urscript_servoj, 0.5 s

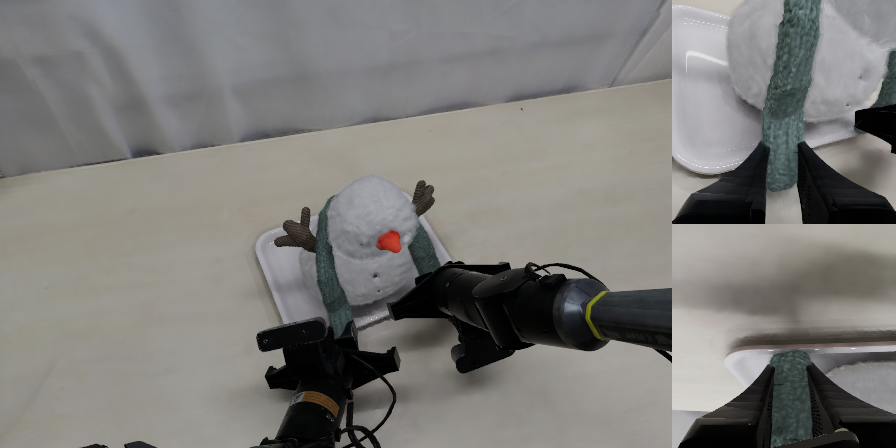R joints 28 114 -52 94 -10 100, 400 -145 36, 57 7 -82, -18 98 -4, 20. L joints -55 125 -47 -35 -44 -17, 350 -11 41, 78 -35 -52, -15 -91 39, 18. Camera 92 41 668, 56 -10 -82, -17 -99 0
servoj([0.4849, 1.9943, -0.9058, 1.6378, -0.1794, 1.7409]) # right
rq_move(204) # right
servoj([-0.9575, 2.1797, -0.8276, -0.6072, -0.7685, -0.3019]) # left
rq_move(208) # left

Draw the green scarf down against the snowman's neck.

servoj([0.4824, 2.0058, -0.9010, 1.6267, -0.1659, 1.7563]) # right
rq_move(255) # right
servoj([-0.9575, 2.1825, -0.8276, -0.6072, -0.7704, -0.3019]) # left
rq_move(255) # left
